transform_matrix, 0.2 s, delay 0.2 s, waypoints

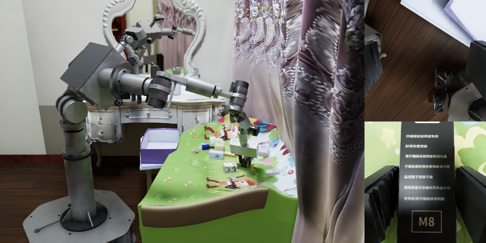R 574 -405 26, 43 25 -87, 50 -86 0, 45. L 351 451 212, -1 0 -100, 3 -100 0, 72. Camera -655 -1512 852, 55 76 -34, 81 -58 0
right matrix: 0.750 0.503 0.429 0.574 0.435 -0.864 0.253 -0.405 0.498 -0.003 -0.867 0.026; gripper: 0.045
left matrix: 1.000 0.027 -0.013 0.351 0.027 -1.000 0.000 0.451 -0.013 0.000 -1.000 0.212; gripper: 0.072

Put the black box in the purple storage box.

right matrix: 0.750 0.503 0.429 0.574 0.436 -0.864 0.251 -0.405 0.497 -0.001 -0.868 0.026; gripper: 0.040
left matrix: 1.000 0.026 -0.013 0.351 0.026 -1.000 0.000 0.448 -0.013 0.000 -1.000 0.212
